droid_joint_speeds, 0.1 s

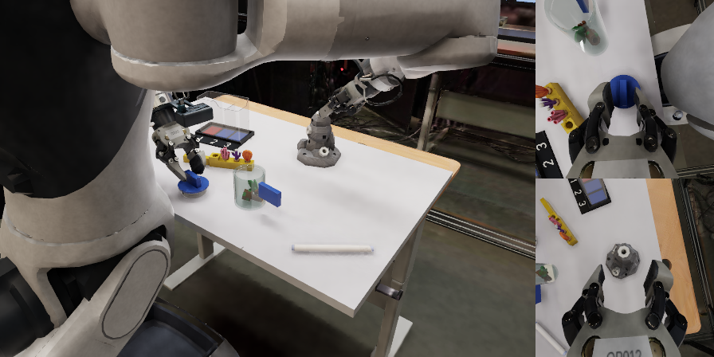R joints -2 -51 -23 -66 -15 -47 18, 539 -118 127, 14 69 -71, 98 -20 0, 71. L joints 31 -40 14 -114 49 -24 -18, 236 39 44, -11 -67 -74, -99 16 0, 35. Camera -253 -539 490, 67 52 -53, 61 -79 0

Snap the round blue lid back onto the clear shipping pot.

[0.00, 0.00, 0.00, 0.00, 0.00, 0.00, 0.00, 0.43, -0.01, 0.01, 0.00, -0.02, -0.01, 0.02, -0.02, 1.00]
